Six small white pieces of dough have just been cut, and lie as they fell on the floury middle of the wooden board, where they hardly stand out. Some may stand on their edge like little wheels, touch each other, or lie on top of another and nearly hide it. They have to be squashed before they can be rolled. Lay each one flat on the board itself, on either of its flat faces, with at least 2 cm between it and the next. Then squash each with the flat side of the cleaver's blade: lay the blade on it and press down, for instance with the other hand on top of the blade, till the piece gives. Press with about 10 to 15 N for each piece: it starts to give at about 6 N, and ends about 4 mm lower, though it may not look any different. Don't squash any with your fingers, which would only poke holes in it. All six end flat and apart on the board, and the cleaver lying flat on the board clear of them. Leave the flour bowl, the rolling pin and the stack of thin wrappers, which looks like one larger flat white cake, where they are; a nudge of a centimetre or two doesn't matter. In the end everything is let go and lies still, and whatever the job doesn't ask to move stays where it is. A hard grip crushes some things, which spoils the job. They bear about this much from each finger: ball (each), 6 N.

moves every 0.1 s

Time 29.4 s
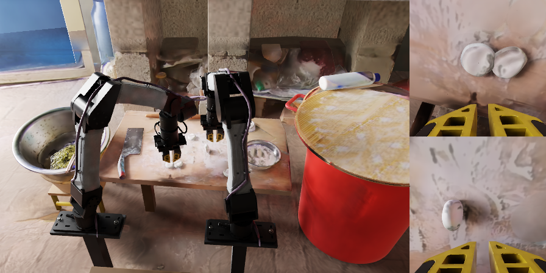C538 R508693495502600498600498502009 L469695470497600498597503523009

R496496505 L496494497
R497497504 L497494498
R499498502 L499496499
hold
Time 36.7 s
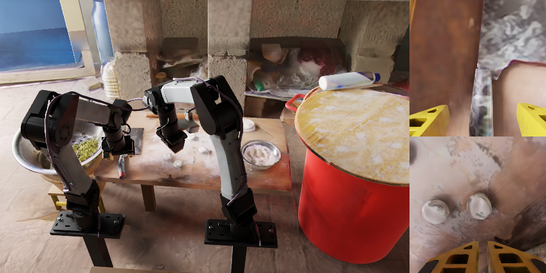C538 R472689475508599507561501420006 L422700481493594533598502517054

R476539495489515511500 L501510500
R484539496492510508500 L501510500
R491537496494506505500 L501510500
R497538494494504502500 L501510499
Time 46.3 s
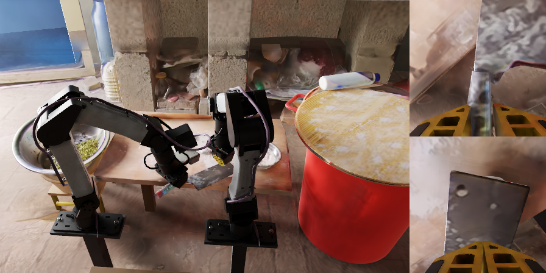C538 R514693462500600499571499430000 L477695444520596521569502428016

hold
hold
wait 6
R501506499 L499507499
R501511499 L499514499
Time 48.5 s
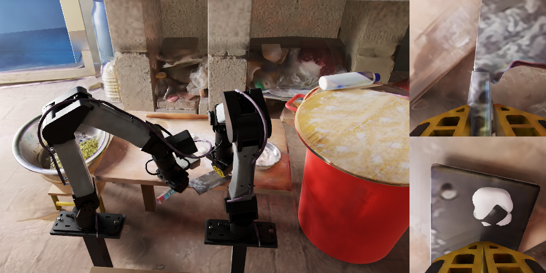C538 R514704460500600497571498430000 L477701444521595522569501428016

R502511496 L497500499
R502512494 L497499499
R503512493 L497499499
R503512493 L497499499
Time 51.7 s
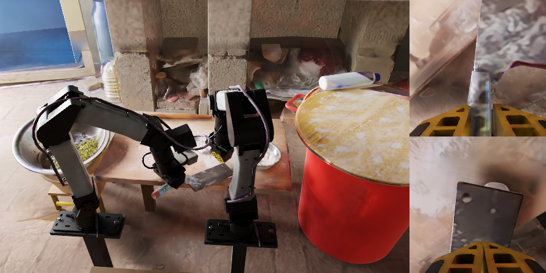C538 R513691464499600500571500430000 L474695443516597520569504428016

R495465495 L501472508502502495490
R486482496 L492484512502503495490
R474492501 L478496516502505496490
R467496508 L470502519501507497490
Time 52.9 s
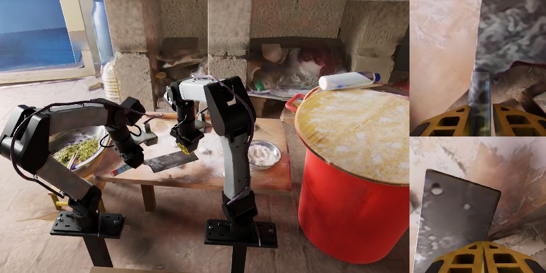C538 R483686470501600496574497432000 L440687459516597518563504422016

R461497517503504501500 L478504516501517494490
R466496515502504500500 L482504514501517493490
R473496511502503500500 L489504512501516493490
R482501508501503500500 L499509510501514492490
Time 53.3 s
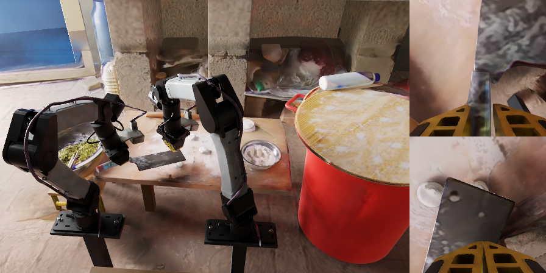C538 R472687474500600498573498432000 L429688462517597516556504417016

R490506504 L507512509501512492490
R494509503 L511514508501509492490
R493509504 L511515508502507491490
R493509504 L510515508502505491490
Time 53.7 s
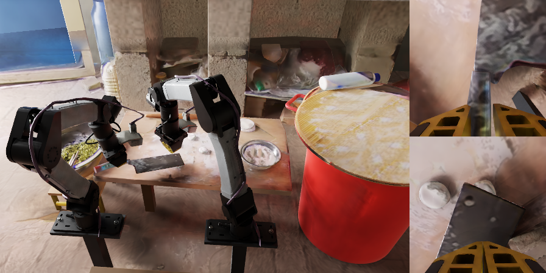C538 R471689475501600497572498430000 L427690463517597514551503414016

R494510503 L510514508502504491490
R495511502 L511513509501504492490
R495511502 L512513508501504492490
R495509502 L512512508501503491490
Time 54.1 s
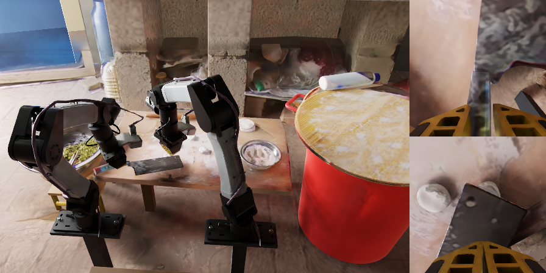C538 R470692475501600497572498430000 L427693464518597514550504413016

R495505502 L512509506501503491490
R496503502 L512507506501503491490
R497502501 L513506506501503491490
R498502501 L513506505501502491490
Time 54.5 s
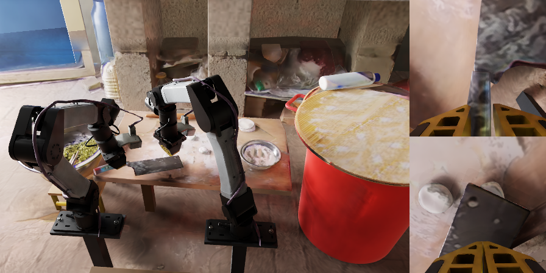C538 R469693475500600498572498430000 L426693464518597514549504413016

R498502501 L513506505501502492490
R498501500 L512505504501502493490
L510502504501502494490
L507500503501501495490
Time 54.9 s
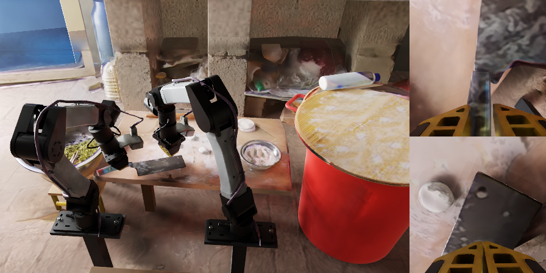C538 R469693475500600498572498430000 L429695465523596514548501412016

L504499502501501497490
hold
hold
hold
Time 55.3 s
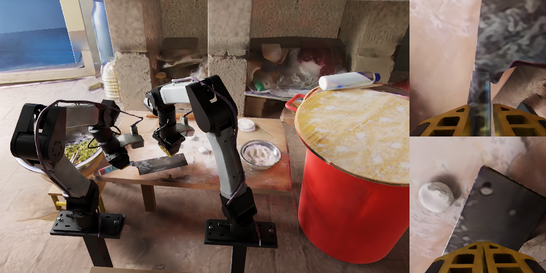C538 R469693475500600498571498430000 L430695465526595515548501412016

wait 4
R501505501 L499507499
R501511501 L499514499
R501517501 L500520499
R501520500 L500521502
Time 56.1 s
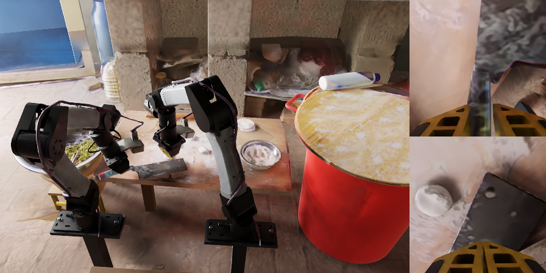C538 R469695475500600498571498430000 L429699464525596513548499412016

R501519501 L501513505
R500516502 L499508504
R500517502 L496506502
R500519502 L496505501500499503490
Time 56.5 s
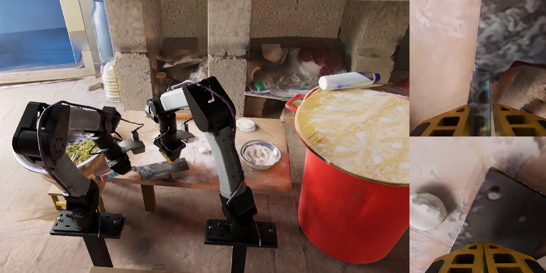C538 R469701475501600498571498430000 L430701465528595515547500412016

R501521501 L496505500499499503490
R501520501 L496504500499499503490
R501518501 L496503500499499503490
R502518499 L496501500500499503490
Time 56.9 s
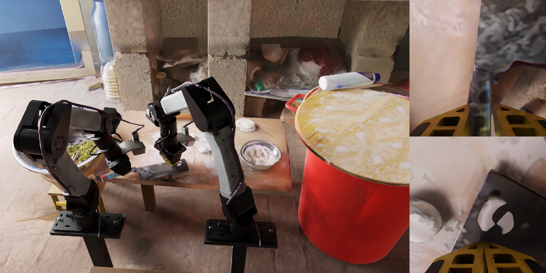C538 R469704475500600498571499430000 L430702465528595514547499412016

R504517497 L496499500
R507519494 L497499500
R508521492 L497498500
R509523491 L497498500
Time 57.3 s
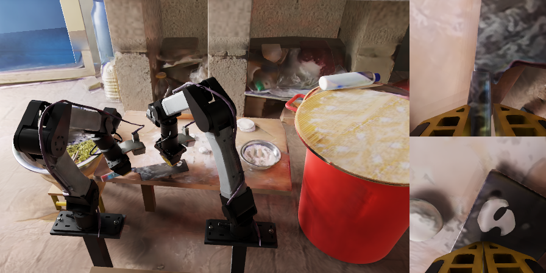C538 R469704475498600501571502430000 L430702465527595514547500412016

R509524490498500498500 L497498500
R509524490497500497500 L498498500
R509524490496500496500 L498498501
R509524490495500496500 L498498501
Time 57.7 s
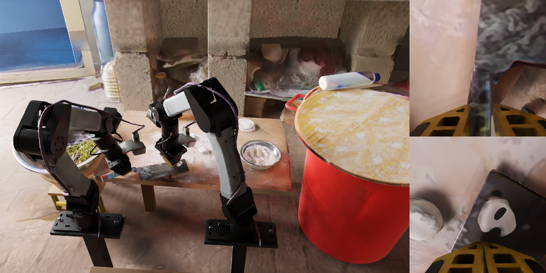C538 R469704475497600503571504430000 L430702465527595515547501412016

R510524490495500495500 L498498501
R510524489495500495500 L498498501
R510524489495500495500 L499498501
R510524489495500495500 L499498501
R510524489495500495500 L498498501
R510524489495500495500 L499498501
R510524489495500495500 L499498501
R510524489495500495500 L499498501
R510524489495500495500 L499498501
R510524489495500495500 L499498501
R510524489495500495500 L499498501
R510524489495500495500 L499498501
R510524489495500495500 L499498501
R510524489495500495500 L499499501
R510524489495500495500 L499498501
R510524489495500495500 L499498501
R510524489495500495500 L499498501
R510524489495500495500 L499498501
R510524489495500495500 L499499501
R509509491495500495500 L499497501
R507495493495500495500 L499495501
R505482496495500496500 L499493501
R503461499495500496500 L499483501
R499442503497500497500 L501476501
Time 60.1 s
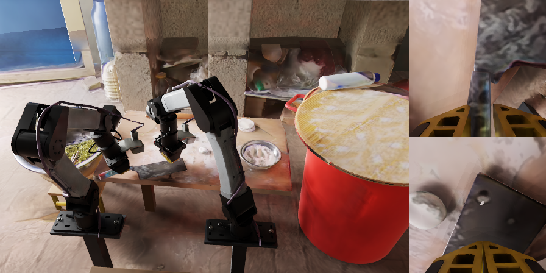C538 R468698476499600500571501430000 L428699465523596515549502413016

R500441502 L503468501
R505449495497500498500 L506463501500502496490
R505471493496500497500 L504473504500500494490
R499484498497500497500 L500485507499498494490
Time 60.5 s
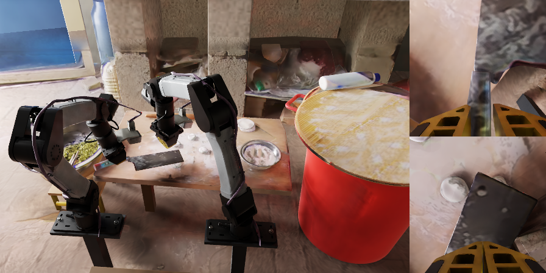C538 R467686478499600500571501430000 L427689465520597516550504414016

R488493510 L492496512499494494490
R482501517 L490499516500493494490
R481505517 L491499520501493493490
R489503509 L500497518503498493490
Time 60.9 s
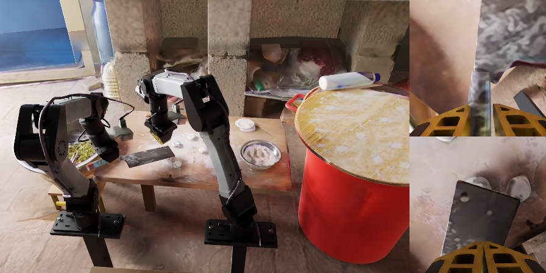C538 R461686483500600500572500430000 L419689467516597516562502422016

R495504504 L506502516504501493490
R498506501500500500500 L510506514504503493490
R498509501 L510509513504503493490
R497512502 L510512512503503493490
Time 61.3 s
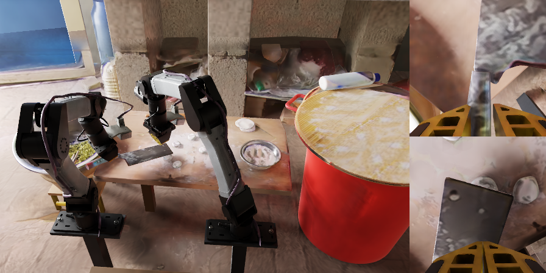C538 R460687484500600500571500430000 L418690469516597517563503423016

R498513501 L510513509502503493490
R498513501 L510513508502503493490
R498512501 L510513507502503493490
R497512501 L510512508502503493490
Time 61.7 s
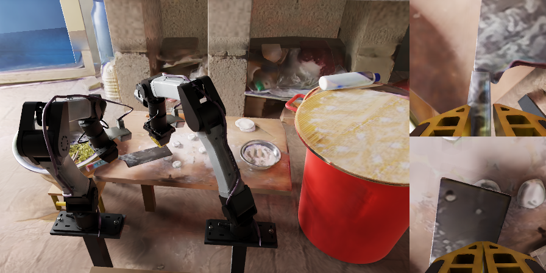C538 R460690485500600500571500430000 L418692470516597518564503423016

R497511501 L510511507502503493490
R498508500 L510509507502503493490
R499505500 L511507506502504493490
R500503499 L512506506502504493490
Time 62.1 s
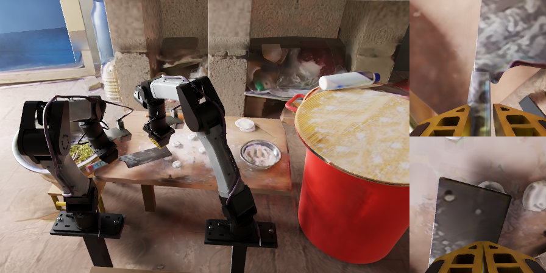C538 R459692485500600500571500430000 L417693470516597518565504424016

R500503499 L512506505502504493490
R500503499 L512505505502504493490
R500503499 L512506504501504493490
R500502499 L511504504501504493490
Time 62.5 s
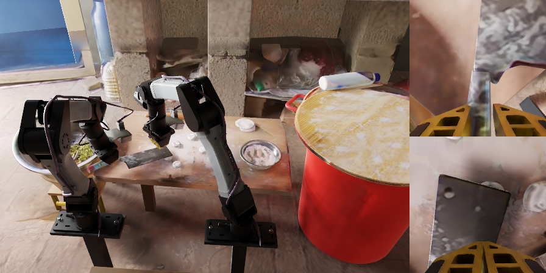C538 R459692485500600500571500430000 L417695471516597518565503424016

R500502499 L511501503501503494490
L509499502502503495490
L506499501501502496490
L504499500
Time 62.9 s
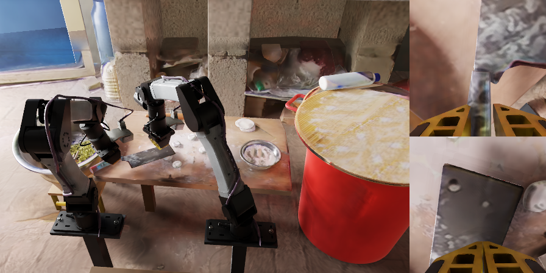C538 R459693485500600499572499430000 L420695472522596519563501422016

L502499499
hold
hold
hold
R500505500 L499507499
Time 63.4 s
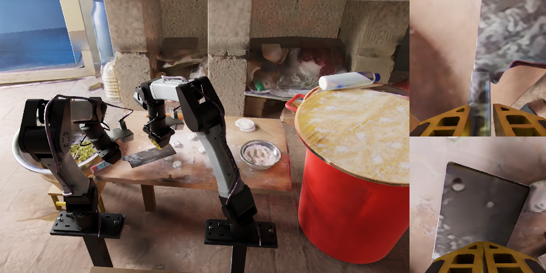C538 R459693485500600499572499430000 L420695472523595519562501422016

R500511500 L499515499
R500516500 L499521500
R499518501 L499524501
R499516502 L499515503
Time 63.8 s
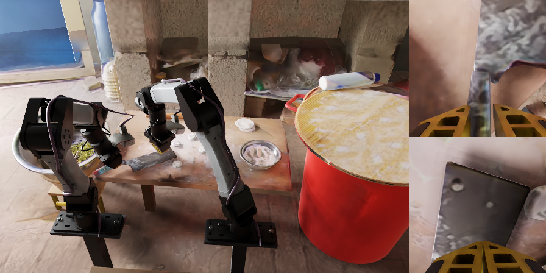C538 R460698484501600498572498430000 L421700471525595519562499422016

R498513503 L497510502
R498514503 L495507500500499503490
R498517503 L495506499499499504490
R499520502 L495506498499499504490
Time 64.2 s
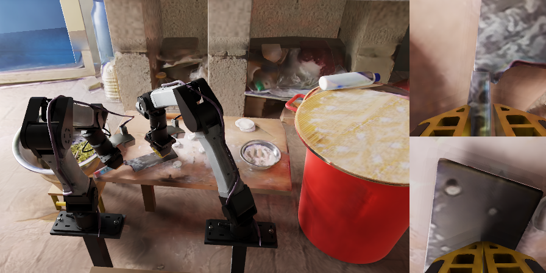C538 R460703484501600499572499430000 L421701472526595520562500421016

R499521502 L495506498498499504490
R499520502 L495504498499499503490
R501520500 L495501498499499503490
R504521497 L496500498499499503490
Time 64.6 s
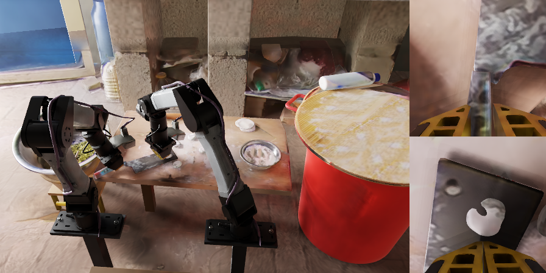C538 R460704484500600500572500430000 L421702472525595519561500421016

R505523495 L496499498499499503490
R506525494 L496499498
R507527492 L497499499
R509529491497500498500 L497498500
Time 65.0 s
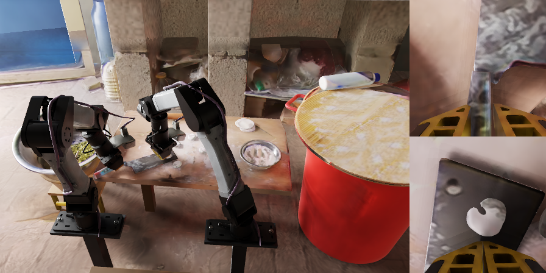C538 R460704484497600503572504430000 L421702472525595519561500421016

R509530490496500497500 L497498500
R509530490495500496500 L497498500
R509530490495500496500 L497498500
R509530490494500496500 L497499500
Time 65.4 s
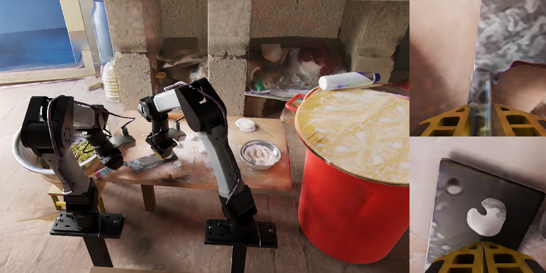C538 R460704484496600505571506430000 L421702472524595520561501421016

R509530490494500495500 L498499499
R509530490494500495500 L498499499
R509529490494500495500 L498499499
R509530490494500495500 L498499500
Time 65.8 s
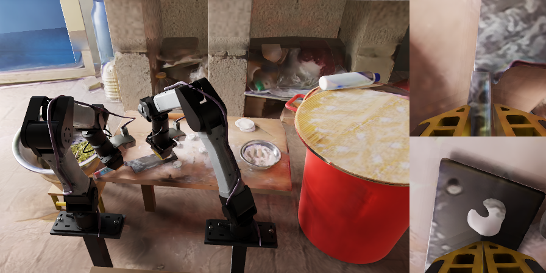C538 R460704484496600505571506430000 L421702472524595520561501421016

R509530490494500495500 L498500499
R509530490494500495500 L498500499
R509530490494500495500 L498500499
R510530490494500495500 L498500499
R510530490494500495500 L498500500
R509530490494500495500 L498500500
R509530490494500495500 L498500499
R510530490494500495500 L498500500
R510530490494500495500 L498500500
R510530490494500495500 L498500500
R509530490494500495500 L498500499
R509530490494500495500 L498500499
R510530490494500495500 L498500499
R509530490494500495500 L498500500
R510530490494500495500 L498500499
R508515492494500495500 L498498499
R506500493494500495500 L498496500
R504486497494500496500 L498495499
R504487497495500496500 L499496500
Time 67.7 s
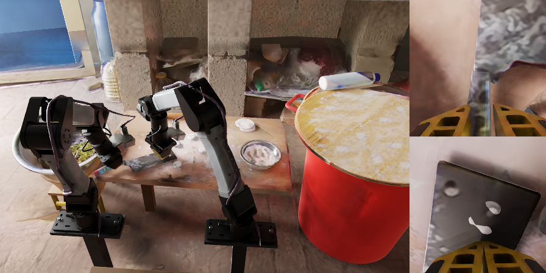C538 R460703484498600502572503430000 L420700472522596519562501422016

R502466500496500497500 L500488501
R499447504 L502479502
R498438505 L503469503501501497490
R502442500 L506463503502502495490
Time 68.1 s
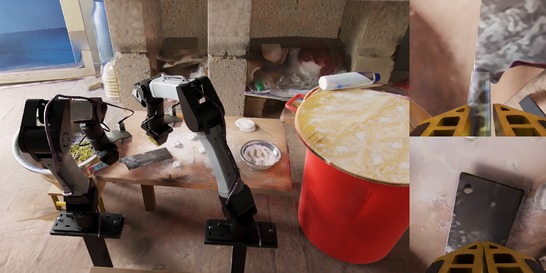C538 R457691487497600503572504430000 L417696470516597517564503423016

R512467497497501497500 L516473506503500493490
R516485501497500497500 L524484509503499491490
R519496514499500499500 L534494513503494491490
R521499528503500501500 L543496518504490491490
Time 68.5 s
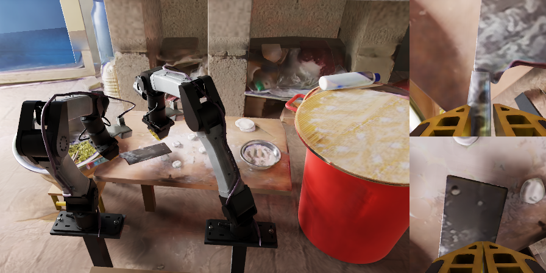C538 R460685488499600501571502430000 L419690470512598516569504427016

R521500537505500503500 L546496523505487491490
R517499537506498504500 L543495527506486490490
R510497532507497504500 L537495528507487490490
R503501524506497503500 L530500526507490490490
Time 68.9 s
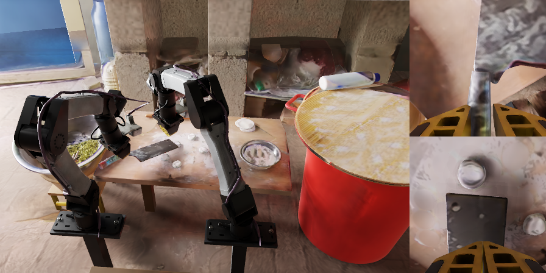C538 R467687497498600504569504428000 L427690472509598518578504437016

R499504517505497503500 L526505523507495490490
R499507513504497502500 L523507520507498490490
R500508510503498502500 L522508518507501490490
R501509507502498501500 L522510515506503491490
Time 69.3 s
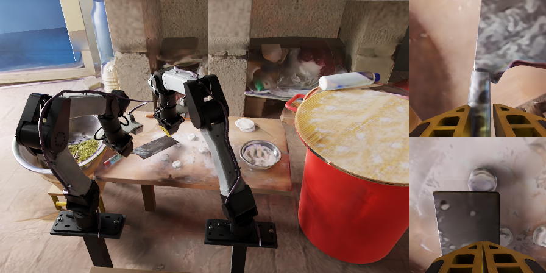C538 R466689499496600507570507429000 L428691475508597521582506443016

R501509506 L521512512505504491490
R501509506 L521512511504504491490
R502509507 L521511511504504491490
R502507507 L521509512505504491490
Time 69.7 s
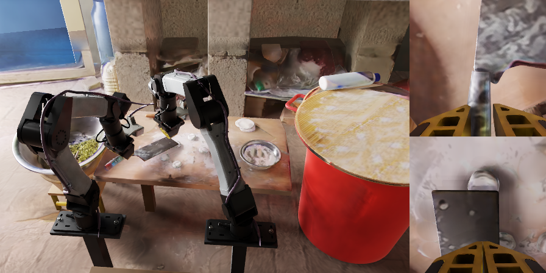C538 R466692500496600507571508430000 L428693475507598521583505444016

R502504506 L521507512505505491490
R503501505 L520506511505505491490
R503500504 L520505510505505491490
R503499504 L520504510504505491490
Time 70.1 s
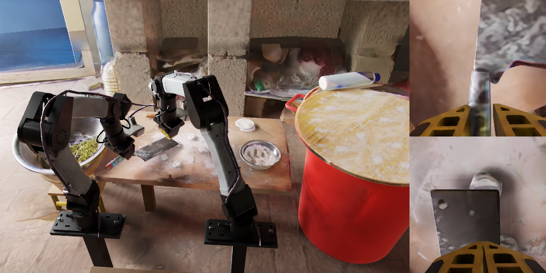C538 R466693500496600507571508430000 L429694475508597521583506445016

R503499504 L520504509504505491490
R503499503 L520504509504505491490
R501499502 L519503509504505492490
L516501508503504492490
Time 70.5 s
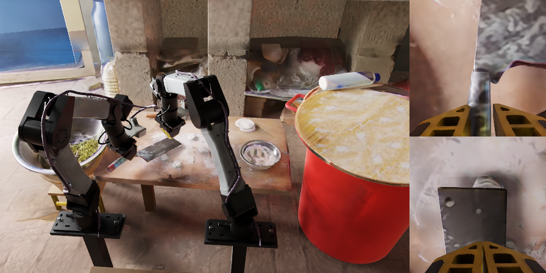C538 R467693501496600508571508430000 L431695476511597522582504443016

L512499507503503494490
L508498506503502496490
L504498504503502498490
L502498503
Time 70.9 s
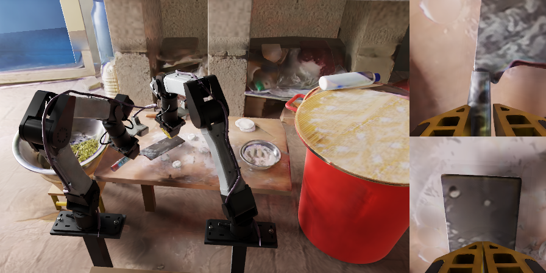C538 R467693501496600508571509431000 L433695477515596524581501442016

hold
hold
hold
hold
R499505500 L499506500
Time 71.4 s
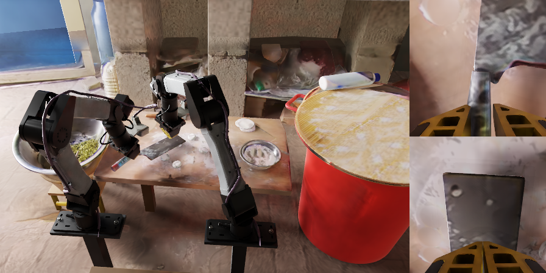C538 R467693501496600508571509431000 L434696477516596524581502441016

R500511500 L499513500
R500516500 L499520500
R500519500 L499523500
R499517501 L500516502
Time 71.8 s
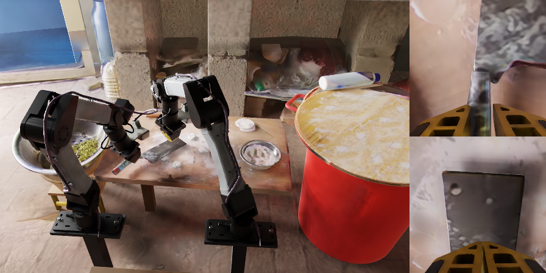C538 R467697501496600508571509431000 L434700478517595526581501441016

R499517502 L498511500
R499520502 L497508497497499502490
R499522502 L496507496497499502490
R500527500 L496507496497499502490
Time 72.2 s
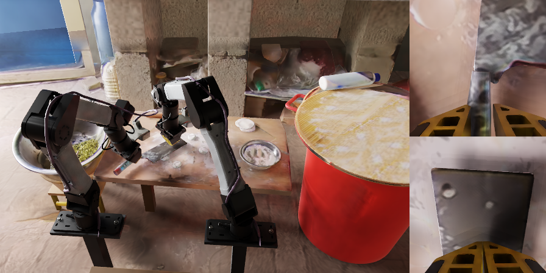C538 R467702501496600508571509431000 L435701478518595527580502441016

R500529499 L496507496497499502490
R500524499 L496506496497499502490
R503525494 L496504496498499502490
R505526492 L496502496
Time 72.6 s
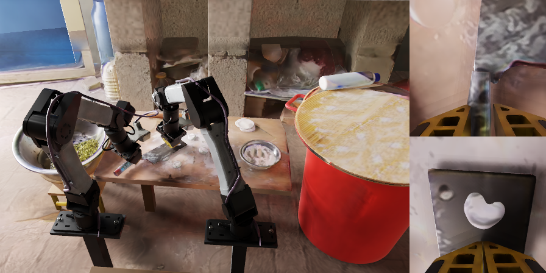C538 R467704501494599510571511431000 L434702478518595526580501441016

R506528489 L496501496
R507530488497500498500 L496501496
R508531486495500498500 L496500496
R510533484494500497500 L497500496
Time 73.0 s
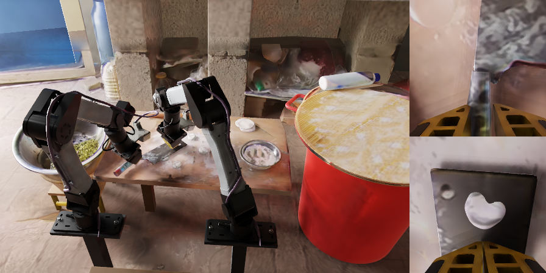C538 R467704501492599514571515431000 L434702478518595526580501441016

R511535482493500496500 L497500496
R511537480492500496500 L498499497
R511537482492500496500 L498499498
R511537482491500495500 L499499498
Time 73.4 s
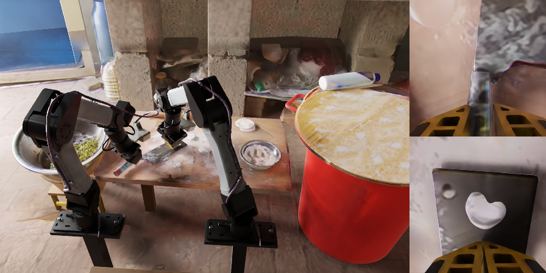C538 R467704501490598517571519432000 L434702478518595526580501441016

R511537482490500495500 L499499498
R511537481490500494500 L499499498
R511537480490500494500 L498499498
R512537480490500494500 L498499498
R512537480490500494500 L499499498
R512537480489500494500 L499499498
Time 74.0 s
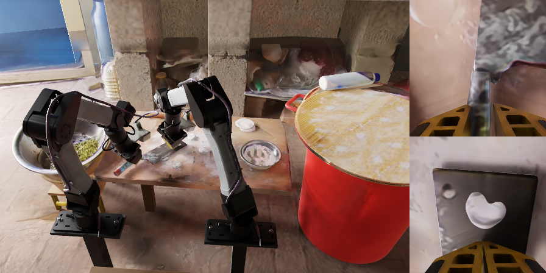C538 R467704501490598517571519432000 L434702478517595526580502441016

R512537480489500494500 L499499498
R512537481489500494500 L499500498
R511537481490500494500 L500500497
R511537481490500494500 L500499497
R511537481490500494500 L499500498
R511537481489500494500 L499500498
R512537481489500494500 L500500498
R511537481489500494500 L500500498
R511537481490500494500 L500500498
R511537482490500494500 L500500498
R511537482490500494500 L500500498
R511537481490500494500 L500500498
R511537481489500494500 L500500498
R511537481489500494500 L500500498
R509522484489500494500 L500498498
R507508488490500494500 L500496498
R505494491490500494500 L500495498
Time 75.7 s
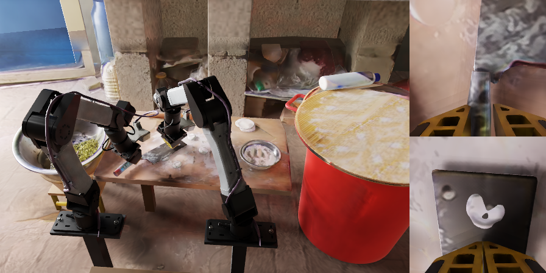C538 R467704501491599514571517431000 L434701478517595525581501441016

R506493491491500495500 L500496499
R504480496494500496500 L501490502
R500468501496500497500 L503485505
R497458506 L503479506
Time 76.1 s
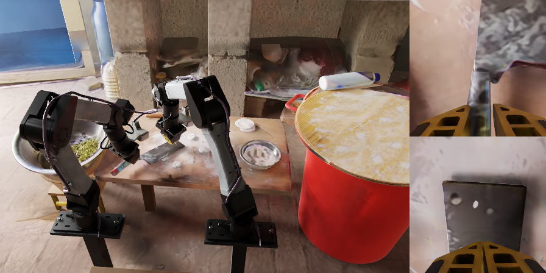C538 R467697501493599510571512431000 L433699475514597522581501442016

R499469503 L504482509503501498490
R503468496496500498500 L506475512504502497490
R506464491495500497500 L508466516506502496490
R513471498497500497500 L518469522507500496490
